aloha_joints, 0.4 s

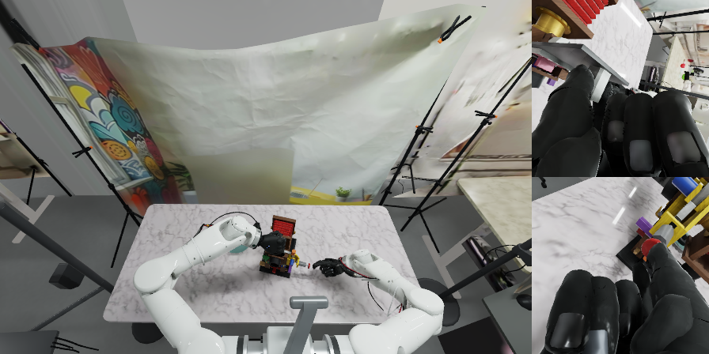R joints -29 -27 -7 -80 82 29 31, 415 -192 130, 31 95 9, 3 -10 99, 10, tips 26 -144 203, 33 -146 185, 12 -122 113, 25 -126 115, 25 -115 98. L joints -4 -42 6 -104 96 -33 39, 433 4 338, 49 -12 -86, -26 -97 -1, 14, tips -8 155 186, 2 165 190, -9 130 109, -4 127 98, 8 126 85. Camera -88 66 1320, 69 -1 -73, -1 -100 1
[-0.072, -0.735, 0.097, -1.808, 1.669, -0.572, 0.681, 0.15, -0.008, 0.155, 0.186, 0.002, 0.165, 0.190, -0.009, 0.130, 0.109, -0.004, 0.127, 0.098, 0.008, 0.126, 0.085, -0.500, -0.474, -0.119, -1.402, 1.434, 0.498, 0.541, 0.11, 0.026, -0.144, 0.203, 0.033, -0.146, 0.185, 0.012, -0.122, 0.113, 0.025, -0.126, 0.115, 0.025, -0.115, 0.098]

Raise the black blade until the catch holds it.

[-0.061, -0.735, 0.102, -1.807, 1.680, -0.557, 0.681, 0.00, -0.009, 0.155, 0.186, 0.002, 0.165, 0.190, -0.009, 0.130, 0.109, -0.004, 0.127, 0.098, 0.008, 0.126, 0.085, -0.500, -0.474, -0.119, -1.402, 1.434, 0.498, 0.541, 0.10, 0.026, -0.143, 0.203, 0.033, -0.146, 0.185, 0.012, -0.122, 0.113, 0.025, -0.126, 0.115, 0.025, -0.115, 0.098]
